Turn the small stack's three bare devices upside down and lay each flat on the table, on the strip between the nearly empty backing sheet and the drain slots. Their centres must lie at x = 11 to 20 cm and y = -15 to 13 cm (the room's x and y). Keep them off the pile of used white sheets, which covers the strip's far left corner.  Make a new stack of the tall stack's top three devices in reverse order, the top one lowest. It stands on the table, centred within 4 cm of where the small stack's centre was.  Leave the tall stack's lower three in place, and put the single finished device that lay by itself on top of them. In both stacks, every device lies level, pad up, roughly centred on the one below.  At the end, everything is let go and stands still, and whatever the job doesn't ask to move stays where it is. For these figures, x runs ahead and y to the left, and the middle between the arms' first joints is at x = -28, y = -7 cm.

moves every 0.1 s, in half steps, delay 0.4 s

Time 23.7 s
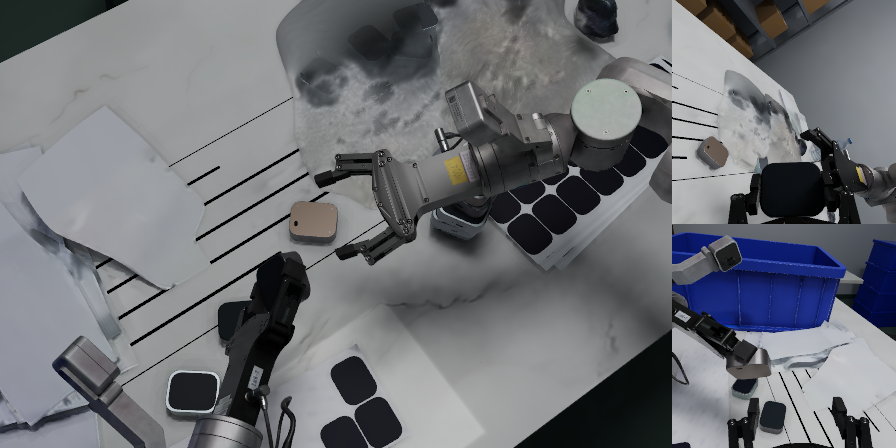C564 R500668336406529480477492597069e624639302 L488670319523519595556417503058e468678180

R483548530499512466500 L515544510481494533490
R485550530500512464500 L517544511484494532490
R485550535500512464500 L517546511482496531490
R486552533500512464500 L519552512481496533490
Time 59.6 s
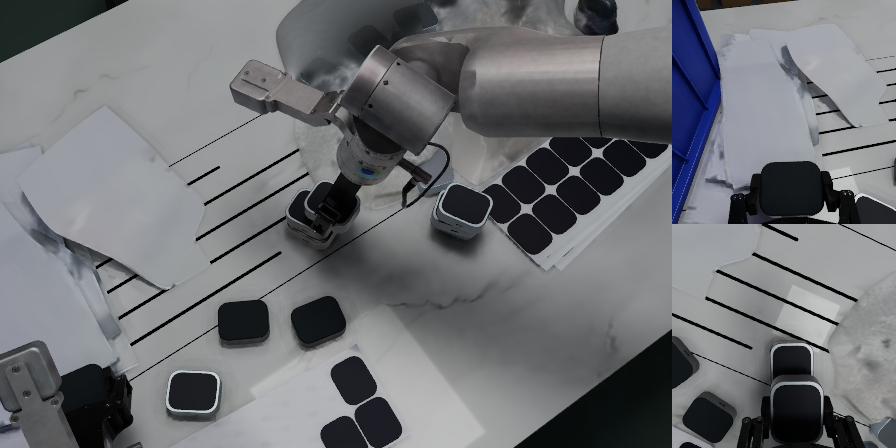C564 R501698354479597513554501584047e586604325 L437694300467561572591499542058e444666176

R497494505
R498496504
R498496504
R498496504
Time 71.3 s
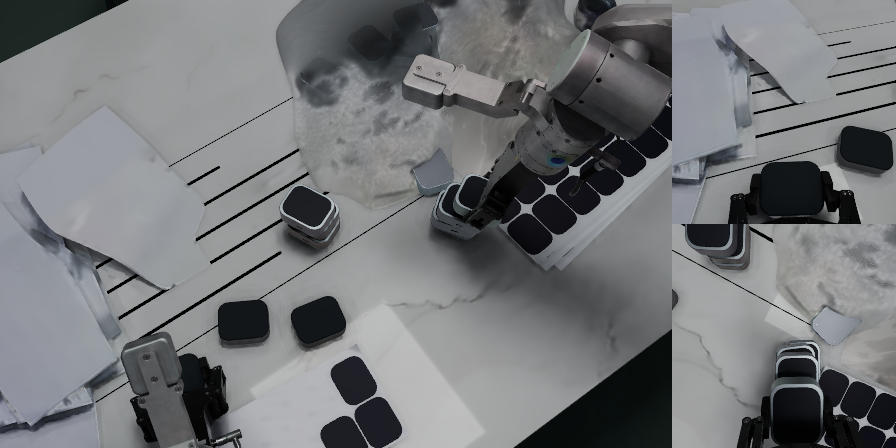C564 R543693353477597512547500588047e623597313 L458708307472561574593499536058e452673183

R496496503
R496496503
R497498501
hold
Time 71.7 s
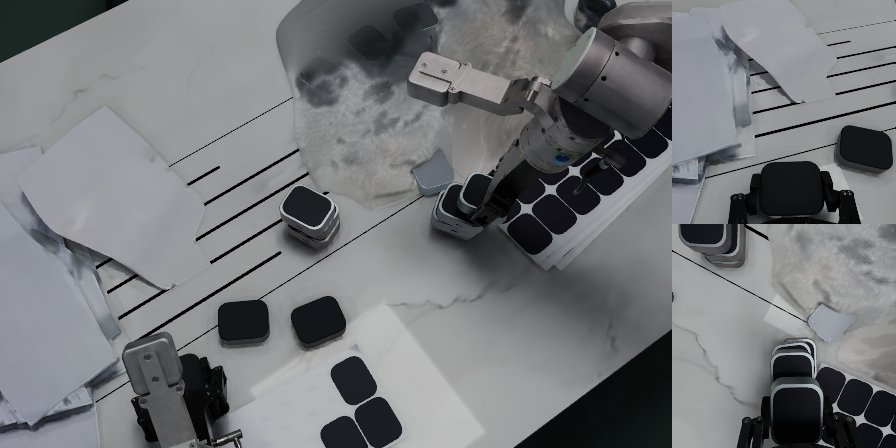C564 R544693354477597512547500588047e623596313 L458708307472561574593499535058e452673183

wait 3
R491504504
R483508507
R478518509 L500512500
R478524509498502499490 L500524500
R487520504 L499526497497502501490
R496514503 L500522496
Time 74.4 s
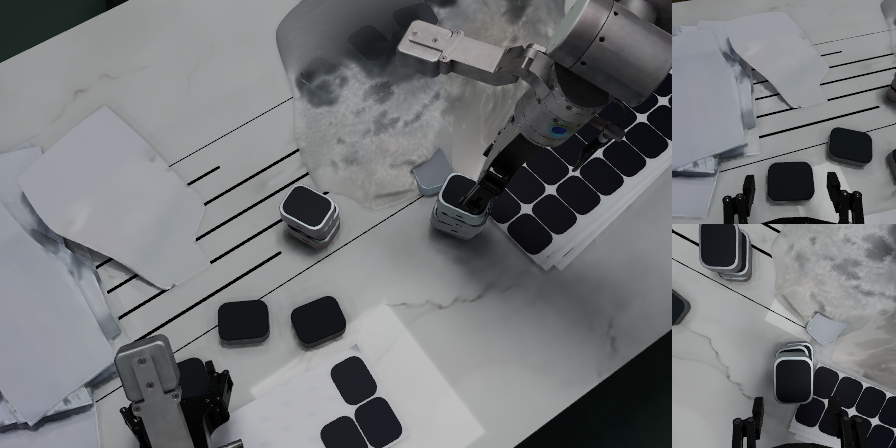C564 R541681355477597512548500588061e622592313 L460697302473561575594499535070e452672181

R502494496
hold
hold
hold
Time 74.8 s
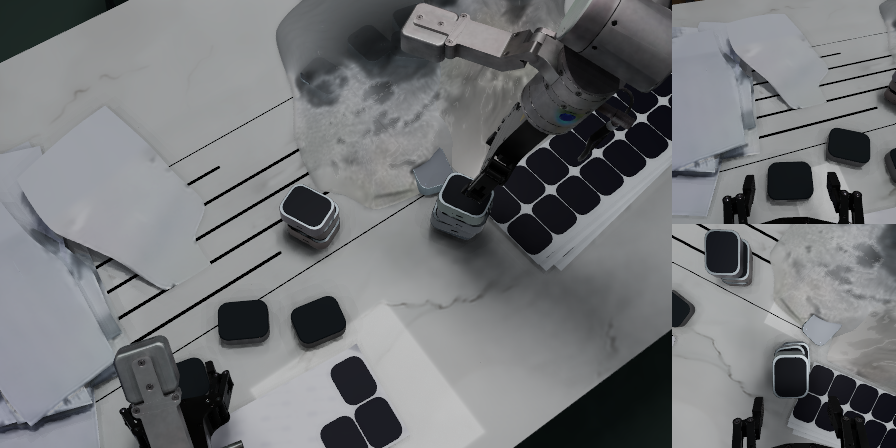C564 R541678355477597512548500588061e622589312 L460697302473561575594499535070e452672180

hold
hold
hold
hold
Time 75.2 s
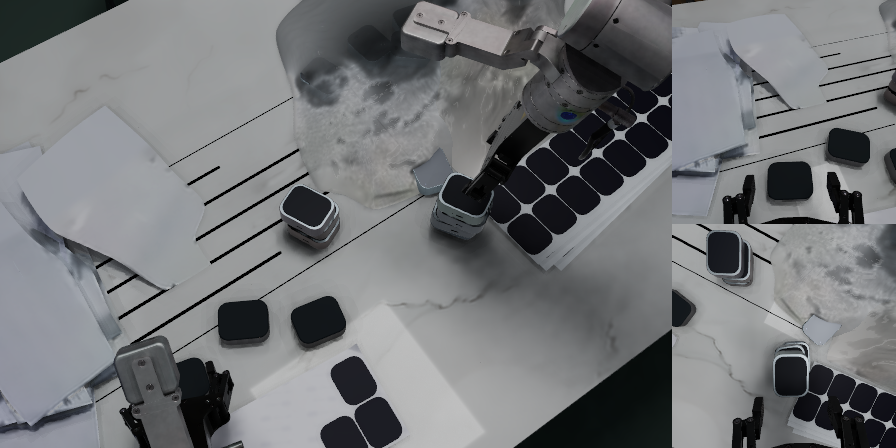C564 R541678355477597512548500588061e623589312 L460697302473561575594499535070e452672180

hold
hold
hold
hold
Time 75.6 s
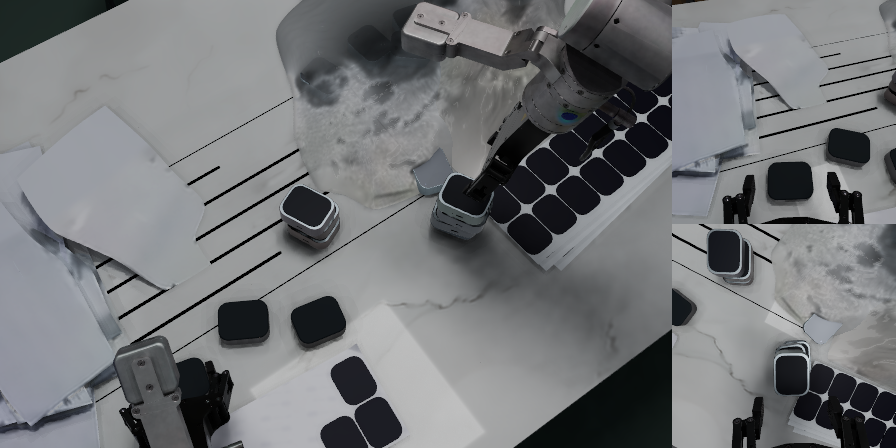C564 R541678355477597512548500588061e623589312 L460697302473561575594499535070e452672180

hold
hold
hold
hold
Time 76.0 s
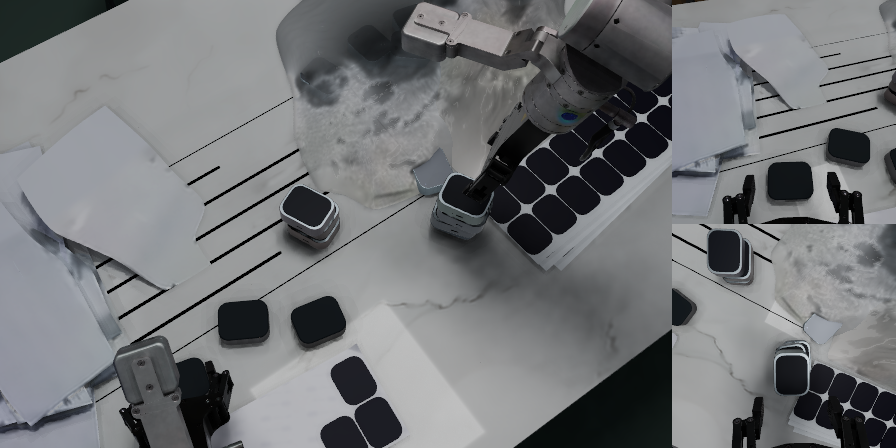C564 R542678355477597512548500588061e623589312 L460697302473561575594499535070e452672180

hold
hold
hold
hold
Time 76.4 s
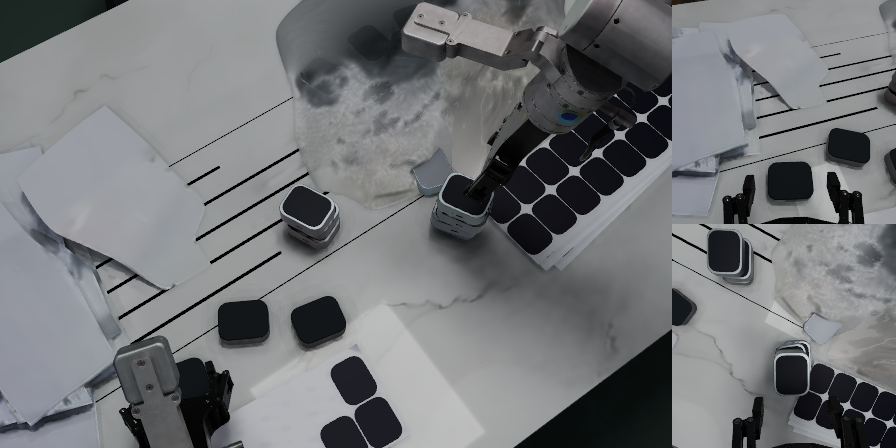C564 R542678355477597512548500588061e623589312 L460697302473561575594499535070e452672180

done
